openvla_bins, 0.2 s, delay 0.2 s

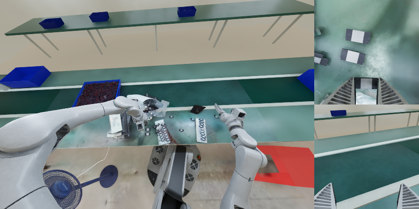R 539 21 710, 31 -52 80, 94 28 -18, 119. L -119 180 779, 5 50 87, -97 24 -8, 40. Base. Camera 774, -5 -50 -86

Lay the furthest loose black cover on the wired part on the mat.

128 128 128 128 128 128 252 128 123 120 128 128 128 69 128 128 128
